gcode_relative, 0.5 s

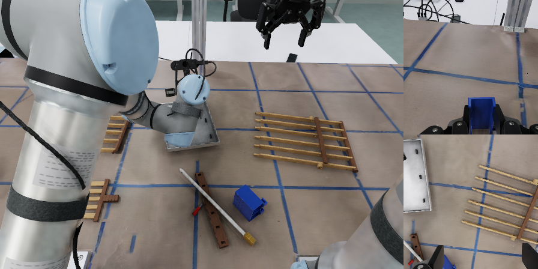R 513 -219 332, -5 -2 -100, 15 -99 1, 88. L 674 54 76, 79 17 -59, 20 -98 0, 29. Camera -88 -10 630, 70 -1 -72, 0 -100 1

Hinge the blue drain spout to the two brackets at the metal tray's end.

T2 G91 G1 X22.7 Y4.9 Z-5.9 A-5.2 B24.3 C-1.0 S0.0
